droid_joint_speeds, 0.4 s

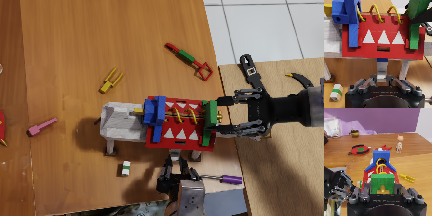R joints -14 50 -25 80 33 -13 -55, 525 3 184, 9 86 -50, 99 -10 0, 48. L joints 47 -62 22 -112 -66 30 -63, 469 57 63, 70 -8 -71, -9 -100 2, 22. Camera 294 213 872, 34 -16 -93, -6 -99 14

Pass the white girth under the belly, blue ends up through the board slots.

[0.00, 0.00, 0.00, 0.00, 0.00, 0.00, 0.00, 0.97, -0.10, 0.05, 0.09, -0.04, -0.10, -0.04, -0.08, 1.00]
